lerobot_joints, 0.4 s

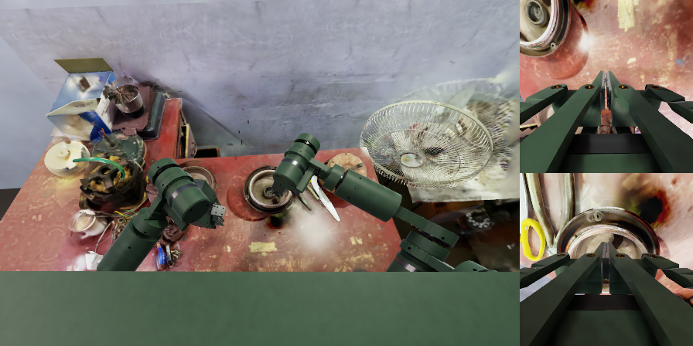R joints 137 -107 29 56 29 -85 12, 508 -71 45, 15 10 -98, -73 69 -4, 0. L joints -90 -110 143 -107 12 112 52, 390 123 89, 10 -15 -98, -98 16 -12, 2. Torso joints 246. Base. Head 0 58. Camera 115 -3 811, 53 0 -85, 0 -100 0
{"right_j1.pos": 137.2, "right_j2.pos": -107.0, "right_j3.pos": 29.3, "right_j4.pos": 56.1, "right_j5.pos": 28.7, "right_j6.pos": -85.0, "right_j7.pos": 12.2, "right_grip.pos": 0, "left_j1.pos": -90.3, "left_j2.pos": -110.0, "left_j3.pos": 142.5, "left_j4.pos": -106.9, "left_j5.pos": 12.3, "left_j6.pos": 112.3, "left_j7.pos": 52.5, "left_grip.pos": 2, "t1.pos": 246.1, "forward.pos": 0.0, "left.pos": 0.0, "turn_left.pos": 0.0, "pan.pos": 0.0, "tilt.pos": 57.8}

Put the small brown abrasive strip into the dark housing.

{"right_j1.pos": 140.1, "right_j2.pos": -114.6, "right_j3.pos": 31.5, "right_j4.pos": 42.9, "right_j5.pos": 27.7, "right_j6.pos": -84.8, "right_j7.pos": 29.8, "right_grip.pos": 34, "left_j1.pos": -90.3, "left_j2.pos": -110.0, "left_j3.pos": 142.5, "left_j4.pos": -106.9, "left_j5.pos": 12.3, "left_j6.pos": 112.3, "left_j7.pos": 52.4, "left_grip.pos": 0, "t1.pos": 246.1, "forward.pos": 0.0, "left.pos": 0.0, "turn_left.pos": 0.0, "pan.pos": 0.0, "tilt.pos": 57.8}
